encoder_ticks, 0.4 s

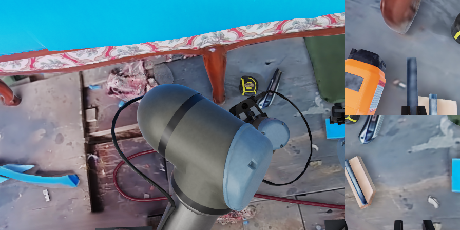R joints -82 -97 -151 -11 110 -347, 347 -303 226, 16 35 -93, -5 -93 -36, 20. L joints -129 -135 -122 0 114 -65, 401 -52 96, 43 20 -88, 46 -89 3, 8. Camera -1 -11 1228, 37 16 -92, -2 -98 -18
1110,947,326,1923,3297,-1896,20,578,511,656,2043,3348,1313,8

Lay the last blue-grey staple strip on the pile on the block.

1110,947,326,1923,3297,-1896,20,519,448,712,2025,3349,1279,0
